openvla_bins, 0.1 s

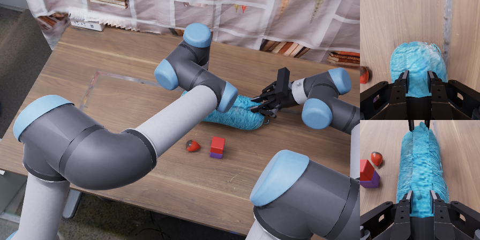R 255 -51 1193, -67 20 72, 24 -85 46, 26. L 49 -92 1218, 0 49 87, 25 -85 47, 27. Camera 1132, 0 -49 -87

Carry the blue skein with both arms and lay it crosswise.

128 129 129 128 128 128 0 128 129 129 128 128 128 0
